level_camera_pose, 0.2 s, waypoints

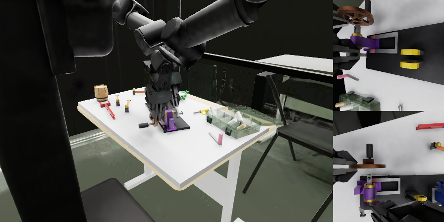R -35 318 696, -9 97 24, 94 0 33, 8. L 29 308 785, 18 88 -45, 94 -1 35, 8. Camera 402, 0 40 92, 100 0 0
R491580424491597524594500533008 L507577446518588455594499535008

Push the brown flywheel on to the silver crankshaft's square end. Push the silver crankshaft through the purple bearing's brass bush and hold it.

R491580424491597524594500533000 L506577446517588455594500534000
